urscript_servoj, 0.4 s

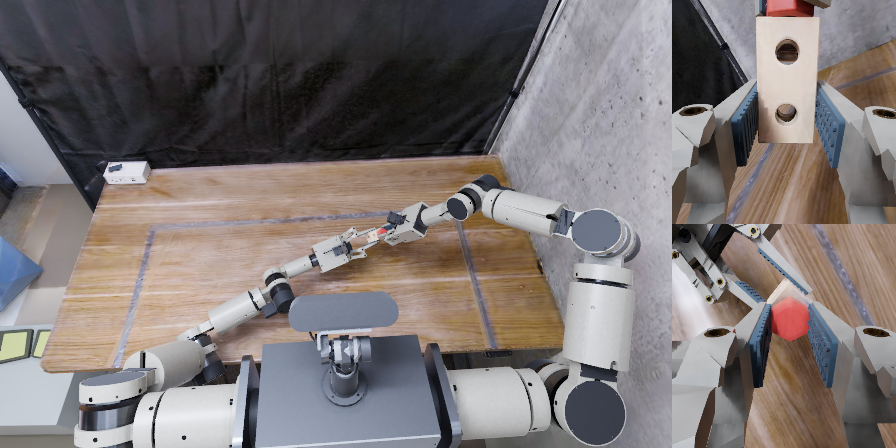R joints 40 77 131 75 -41 31 -31, 479 -152 185, 38 38 -84, 87 -45 19, 22. L joints -129 -104 154 -74 -30 9 41, 501 -124 134, 38 -92 -1, -80 -33 -50, 29. Camera -141 25 1130, 57 -4 -82, -6 -100 0
servoj([0.6958, 1.3448, 2.2886, 1.3128, -0.7219, 0.5381, -0.5439]) # right
rq_move(182) # right
servoj([-2.2461, -1.8124, 2.6894, -1.2964, -0.5267, 0.1496, 0.7204]) # left
rq_move(157) # left

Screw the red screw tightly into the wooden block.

servoj([0.7288, 1.3718, 2.2127, 1.3173, -0.5891, 0.5068, -0.2459]) # right
rq_move(255) # right
servoj([-2.2461, -1.8119, 2.6891, -1.2963, -0.5267, 0.1497, 0.7185]) # left
rq_move(255) # left
